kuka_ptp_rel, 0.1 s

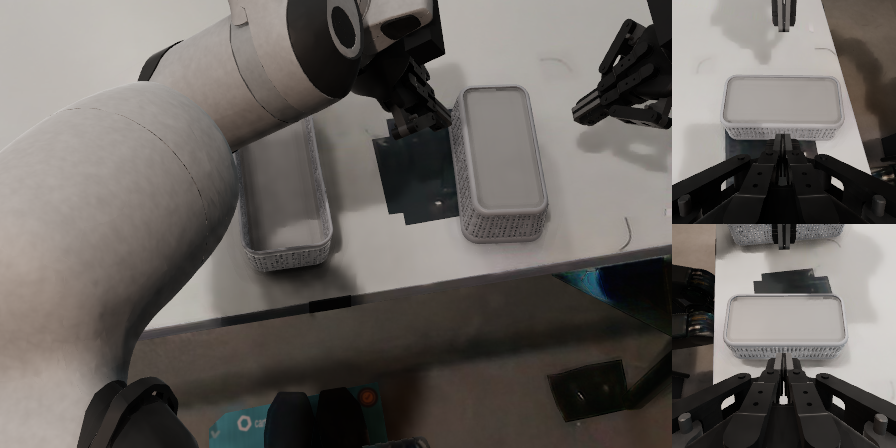R joints -58 56 62 -87 -14 115 -136, 681 -290 125, 0 57 -82, 100 -1 -1, 1. L joints -16 41 -7 -80 -36 128 45, 683 -127 125, -1 -57 -82, -100 1 1, 1. Camera 170 6 863, 47 -3 -88, -6 -100 0

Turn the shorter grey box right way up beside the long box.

R: PTP_REL {A1 0.50, A2 0.93, A3 -0.62, A4 0.19, A5 -0.52, A6 0.68, A7 -0.23}
R: GRIP(0.4)
L: PTP_REL {A1 0.04, A2 1.15, A3 -0.13, A4 0.36, A5 -0.17, A6 0.67, A7 0.53}
L: GRIP(0.2)
